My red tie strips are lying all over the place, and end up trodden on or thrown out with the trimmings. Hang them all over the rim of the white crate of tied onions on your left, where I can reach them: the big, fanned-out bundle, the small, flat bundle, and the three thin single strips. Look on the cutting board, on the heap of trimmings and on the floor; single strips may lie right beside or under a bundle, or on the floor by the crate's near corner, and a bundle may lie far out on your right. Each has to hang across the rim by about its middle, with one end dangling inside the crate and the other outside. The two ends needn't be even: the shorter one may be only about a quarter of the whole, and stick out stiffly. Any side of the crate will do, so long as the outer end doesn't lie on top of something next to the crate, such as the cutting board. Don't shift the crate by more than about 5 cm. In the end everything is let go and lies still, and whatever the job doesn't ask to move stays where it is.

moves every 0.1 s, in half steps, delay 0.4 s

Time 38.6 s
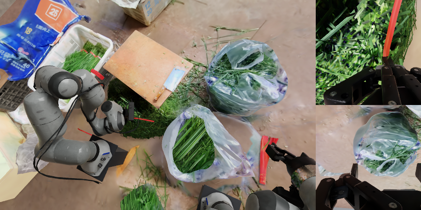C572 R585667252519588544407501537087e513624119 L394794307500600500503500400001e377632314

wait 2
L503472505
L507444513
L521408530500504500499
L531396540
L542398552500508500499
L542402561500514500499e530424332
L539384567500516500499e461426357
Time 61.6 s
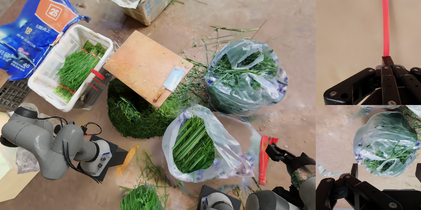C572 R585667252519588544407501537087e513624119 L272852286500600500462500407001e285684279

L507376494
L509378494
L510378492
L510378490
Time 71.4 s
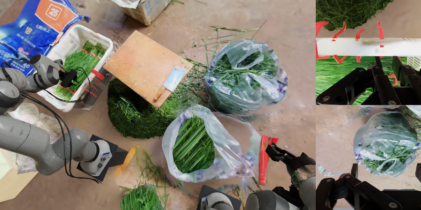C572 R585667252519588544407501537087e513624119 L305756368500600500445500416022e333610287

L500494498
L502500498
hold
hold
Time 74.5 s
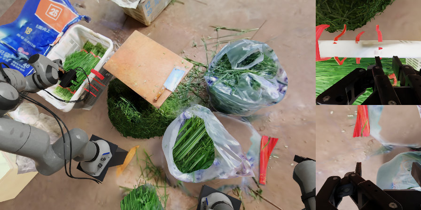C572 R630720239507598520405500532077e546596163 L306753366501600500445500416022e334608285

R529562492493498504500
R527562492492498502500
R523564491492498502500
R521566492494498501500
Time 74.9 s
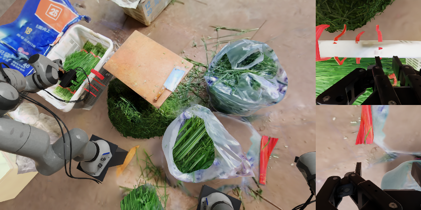C572 R637734237504599515405499531077e555597182 L306753366501600500445500416022e334608285

R518568490495498503500
R514568491495498503500
R512566491493498504500
R511568494492498502500
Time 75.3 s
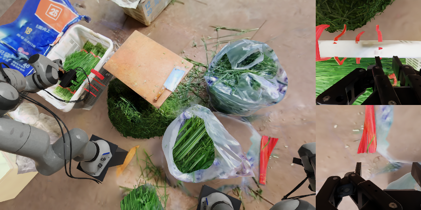C572 R641746235502600509404499529077e560601199 L306753366501600500445500416022e334608285

R509568494494500501500
R506568491494500501500
R504568491495498503500
R501570494493498504500
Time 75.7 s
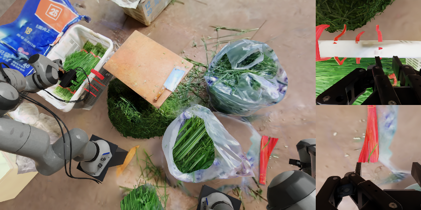C572 R643760232499600504404498528077e567610213 L306753366501600500445500416022e334608285

R501570494495498503500
R500570492494498501500
R500568492494500501500
R500568490492500502500
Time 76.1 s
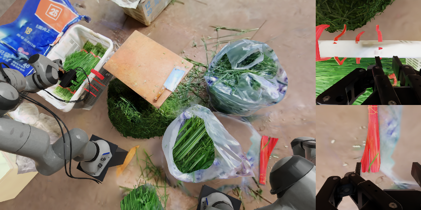C572 R644775230497600498404498527077e575620222 L306753366501600500445500416022e334608285

R499570494492498502500
R499570494494498501500
R500568492495500503500
R502568489495500503500
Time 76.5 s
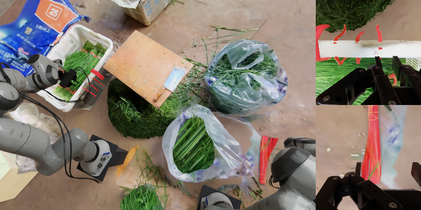C572 R643790227495600493404497526077e581631228 L306753366501600500445500416022e334608285

R501570494493498504500
R497570495492498502500
R498570492492498502500
R500568492494498501500
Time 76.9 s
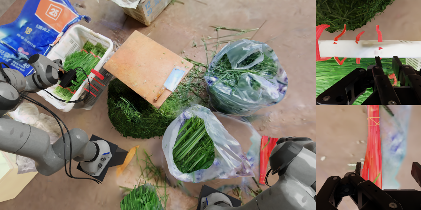C572 R642804225493599488403496525077e586643232 L306753366501600500445500416022e334608285

R500562492495500503500
R501540496
R502530498496500501500
R500528498
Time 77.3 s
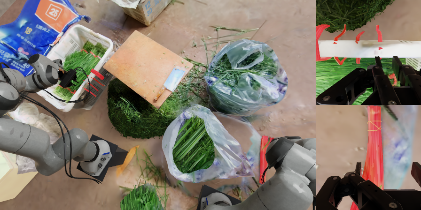C572 R641816224492598483403496524077e589654236 L306753366501600500445500416022e334608285

R499536496496498501500
R501532496
R502520500498500500500
R500514498
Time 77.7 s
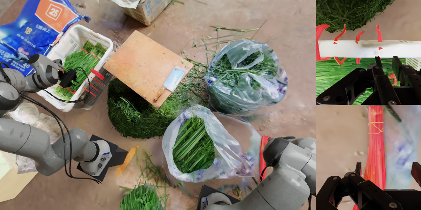C572 R641826222490597480403495524077e591664237 L306753366501600500445500416022e334608285

R500516498498500502500
R502518498
R502518498498500500500
R502514498
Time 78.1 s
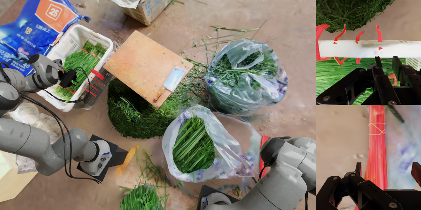C572 R640832221490597478403495523077e591669237 L306753366501600500445500416022e334608285

R500508500
hold
hold
hold
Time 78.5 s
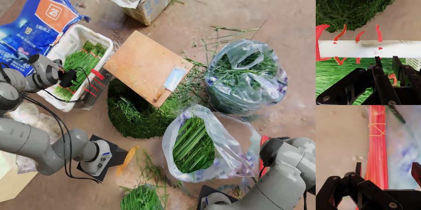C572 R640835221489597477403495523077e592672237 L306753366501600500445500416022e334608285

R499522494
R498542488
R499566484500498500500
R501568485
R503548493
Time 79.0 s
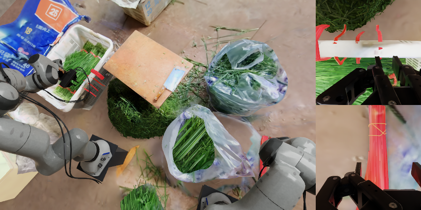C572 R640836221489597477403495523077e592674237 L306753366501600500445500416022e334608285

R502538498
R500534500
R500538498
R502530498
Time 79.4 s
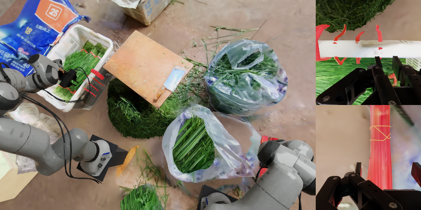C572 R639847217489597476403495522077e594683235 L306753366501600500445500416022e334608285

R504520501
R503516503
R500518500
R500518500
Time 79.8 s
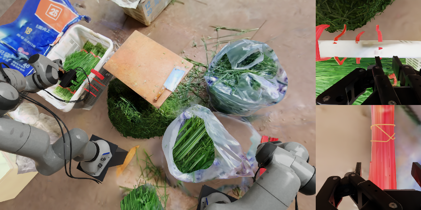C572 R639854217489597476403495522077e594690234 L306753366501600500445500416022e334608285

R500512500
R500510502
R500510500
R500510500e510506488
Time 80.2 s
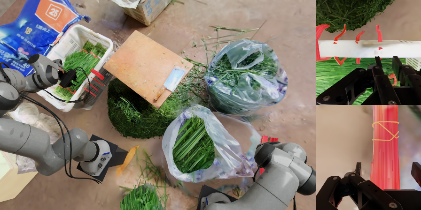C572 R639858217490597476403495522077e594693233 L306753366501600500445500416022e334608285

R502506500e512502487
hold
hold
hold
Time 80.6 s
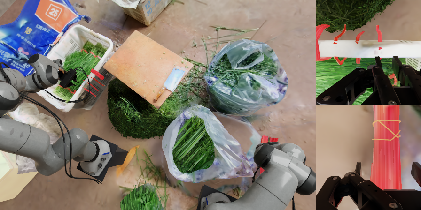C572 R639859217490597476403495522077e594695232 L306753366501600500445500416022e334608285

hold
hold
hold
R500500500500498500460
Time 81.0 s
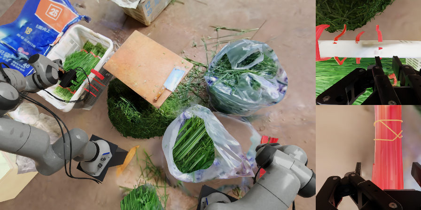C572 R640860217489597477403495523077e596696231 L306753366501600500445500416022e334608285

R500500500500498500460
R500500500500500500460
R500500500500500500460
R500500500500500500460
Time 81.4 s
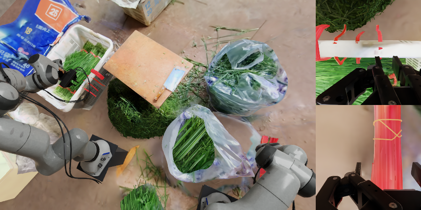C572 R640860217489597477403495522075e596695231 L306753366501600500445500416022e334608285

R500500500500500500460
R500500500500500500467
R500500500500500500472
R500500500500500500472
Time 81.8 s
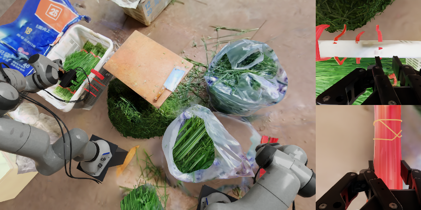C572 R640860217489597477403495522043e596695231 L306753366501600500445500416022e334608285

R500500500500500500472
hold
hold
hold
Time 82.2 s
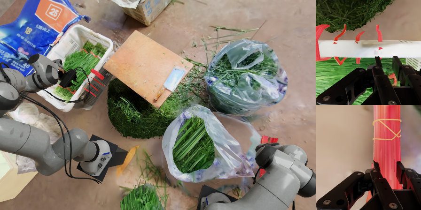C572 R640860217489597477403495522028e596695231 L306753366501600500445500416022e334608285

hold
R501472506
R502444512
R504406518
R502392518
R499384516
R498384519
R497384517504500499490e485388497
